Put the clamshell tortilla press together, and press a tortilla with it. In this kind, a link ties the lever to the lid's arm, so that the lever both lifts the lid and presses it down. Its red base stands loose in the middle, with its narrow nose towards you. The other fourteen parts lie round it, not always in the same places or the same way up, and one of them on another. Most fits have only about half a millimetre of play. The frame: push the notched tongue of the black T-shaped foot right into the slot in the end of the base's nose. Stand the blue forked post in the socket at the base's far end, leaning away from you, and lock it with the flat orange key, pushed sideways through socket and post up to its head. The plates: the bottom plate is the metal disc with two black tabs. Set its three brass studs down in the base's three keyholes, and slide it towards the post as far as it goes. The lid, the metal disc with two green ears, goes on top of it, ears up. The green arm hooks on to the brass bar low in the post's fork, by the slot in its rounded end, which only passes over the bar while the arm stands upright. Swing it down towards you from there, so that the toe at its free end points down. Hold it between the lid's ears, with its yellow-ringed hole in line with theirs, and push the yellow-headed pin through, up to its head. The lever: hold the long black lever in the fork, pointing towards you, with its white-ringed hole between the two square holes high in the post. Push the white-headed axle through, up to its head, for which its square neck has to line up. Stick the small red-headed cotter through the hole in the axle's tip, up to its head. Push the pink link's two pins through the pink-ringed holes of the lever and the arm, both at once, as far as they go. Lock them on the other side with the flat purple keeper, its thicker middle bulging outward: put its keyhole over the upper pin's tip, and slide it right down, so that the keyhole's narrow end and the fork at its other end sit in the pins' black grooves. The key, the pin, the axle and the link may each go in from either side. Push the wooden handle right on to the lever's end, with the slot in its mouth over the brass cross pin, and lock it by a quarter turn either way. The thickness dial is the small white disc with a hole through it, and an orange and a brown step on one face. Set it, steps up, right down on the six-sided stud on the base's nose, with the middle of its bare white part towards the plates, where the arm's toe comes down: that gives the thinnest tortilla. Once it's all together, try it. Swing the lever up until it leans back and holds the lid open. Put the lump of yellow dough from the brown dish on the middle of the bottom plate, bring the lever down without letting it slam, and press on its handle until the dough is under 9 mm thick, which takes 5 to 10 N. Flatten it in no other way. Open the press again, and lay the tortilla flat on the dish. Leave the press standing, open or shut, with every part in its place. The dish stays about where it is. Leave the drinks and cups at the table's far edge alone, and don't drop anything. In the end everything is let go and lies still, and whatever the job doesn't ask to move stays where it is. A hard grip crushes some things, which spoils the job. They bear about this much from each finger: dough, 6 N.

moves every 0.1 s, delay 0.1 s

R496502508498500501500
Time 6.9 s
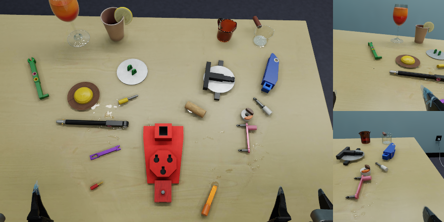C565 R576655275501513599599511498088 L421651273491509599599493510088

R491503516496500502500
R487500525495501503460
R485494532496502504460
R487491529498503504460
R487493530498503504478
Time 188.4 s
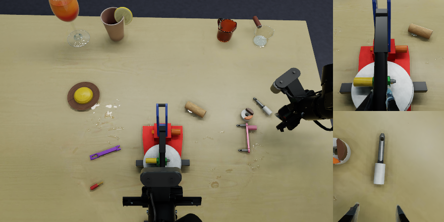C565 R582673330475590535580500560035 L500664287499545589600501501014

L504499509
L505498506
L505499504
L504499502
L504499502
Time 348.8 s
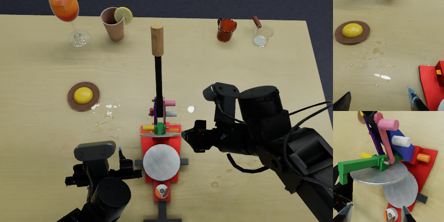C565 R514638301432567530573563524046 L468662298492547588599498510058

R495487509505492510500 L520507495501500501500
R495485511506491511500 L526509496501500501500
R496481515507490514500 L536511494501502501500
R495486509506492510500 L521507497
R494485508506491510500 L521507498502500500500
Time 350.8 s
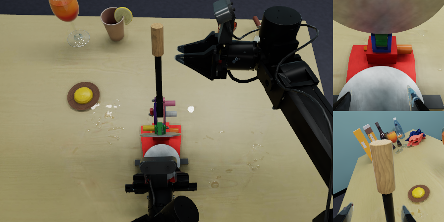C565 R506611334400506508510551586046 L499675296499543590600497502058

R496495501507493503500
R496494501507494502500
R496494502507494502500
R495496501506494502500
R495497501506493502500
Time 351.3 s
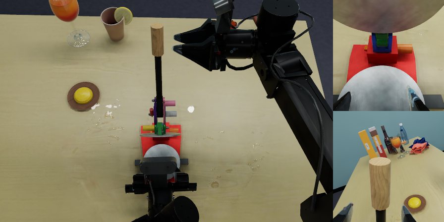C565 R505608337400502503504542591046 L499675296499543590600497503058

R496497501506494501500
R497497500505494501500
R498499498503495501500
R498502496501496501500
R498501496501497500500
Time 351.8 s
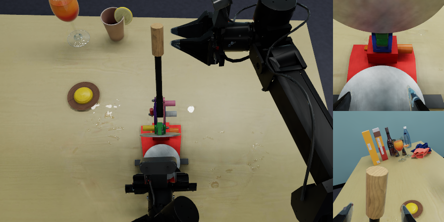C565 R503606339400500500500535593046 L499675296499543590600497503058

R499501495501497500500
R499501495501497500500
R499501496501497500500
R499500496
R499500498
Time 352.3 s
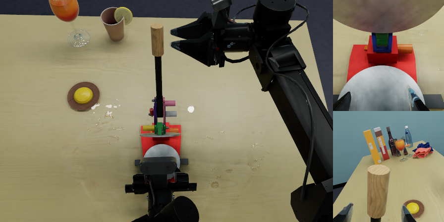C565 R503607338400500498498535594046 L499675296499543590600497503058

hold
hold
hold
hold
hold
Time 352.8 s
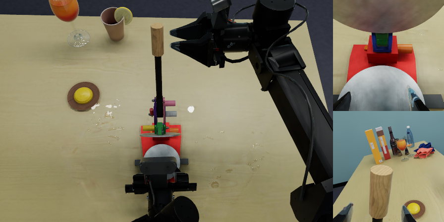C565 R503607338400500497497535594046 L499675296499543590600497503058

hold
L494500501500499500500
L488499501500498500500
L476496501500496500512
L468491503500494499512
L463491504500493499508
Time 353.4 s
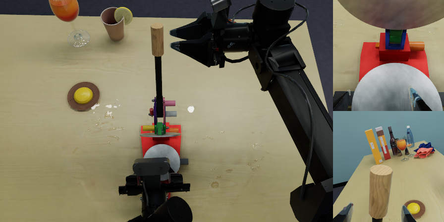C565 R503607338400500497497535594046 L493675295496543590600498505064

L461492504499493500500
L471494503499495500500
L472495506499495499500
L468496507499494499500
L468496508499494499500
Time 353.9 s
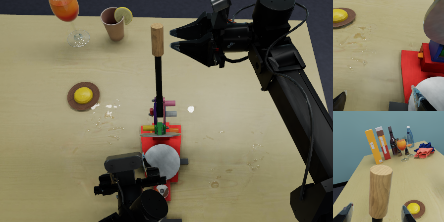C565 R503607338400500497497535594046 L476673296486544589599499516068

L470497511498494500500
L470498515498495500500
L470498517498494500500
L474499521498494499500
L477499526498494499500
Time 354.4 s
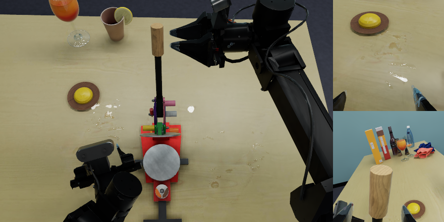C565 R503607338400500497497535594046 L460672302474546585596499529068

L479501527498495499500
L483503530498495500500
L486504534498495499500
L488504534499495499500
L489505534498495499500
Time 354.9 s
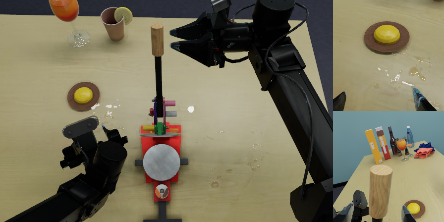C565 R503607338400500497497535594046 L450673316465548580591499540068

L492505535498495499500
L494505533498495499500
L497504521499497499500
L498504517499498499500
L498502518499498499500
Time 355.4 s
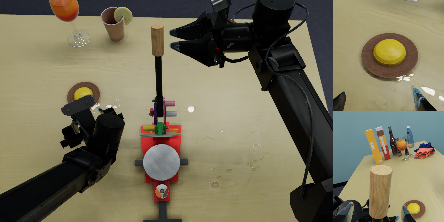C565 R503607338400500497497535594046 L445676329458550576588501548068

L497502518
L498502514499498499500
L500502512
L500501510
L499500509500499499500
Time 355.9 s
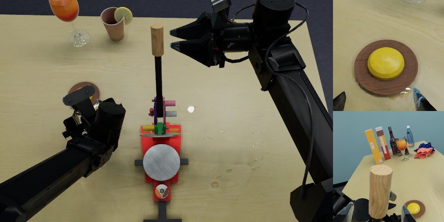C565 R503607338400500497497535594046 L444677335455550574586501551068

L499500509
L500500509
L499500508500499499500
L500500505
L501500503
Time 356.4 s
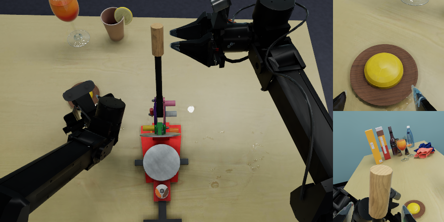C565 R503607338400500497497535594046 L443678338454551573585501553068

L501499502
L501498502
L501498502
L501498502
hold
hold
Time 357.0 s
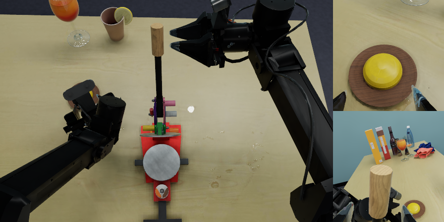C565 R503607338400500497497535594046 L443677339454551573585501553068

hold
L495505508500504500500
L490509515500507500500
L489510517500508500500
L493508514500507501500
L497506512501506501500
L498506510501504500500
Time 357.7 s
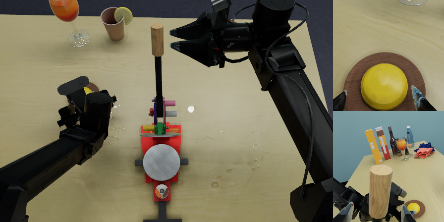C565 R503607338400500497497535594046 L439681344460551576588500547068

L497504508
L498502508
L500502508
L499502508
L498503507
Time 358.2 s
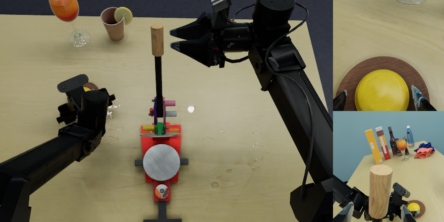C565 R503607338400500497497535594046 L437684348462551577589500545068

L499501506
L501500503
L502499501
L502500501
L502500501
L502499501
hold
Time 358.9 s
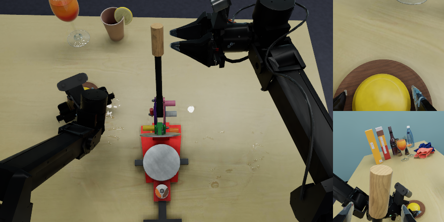C565 R503607338400500497497535594046 L437684349462551577589500545068

L501500500500501500487
L501500500500501500487
L500500500500501500491
hold
hold
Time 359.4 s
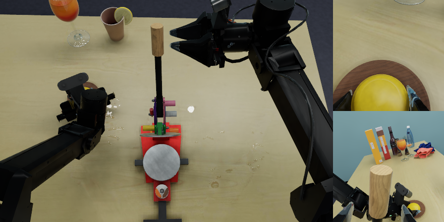C565 R503607338400500497497535594046 L437684349462551578590500544057

hold
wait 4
L500492499
L500483499
L500475500
L500470502
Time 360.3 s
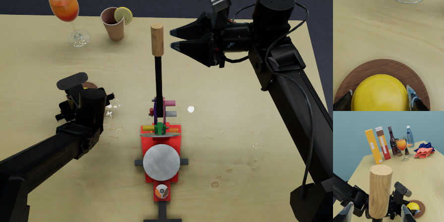C565 R503607338400500497497535594046 L437682349463552577590500543057

L500479502
L499489501
L499495501
L499495502
L499495502
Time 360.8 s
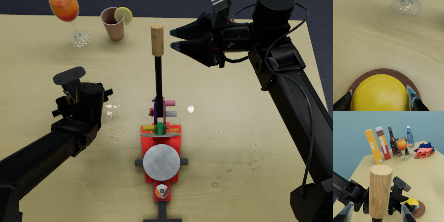C565 R503607338400500497497535594046 L437677349463552577590500543057

L500495502
L500495502
L500495501
L499496501
L500498501
hold
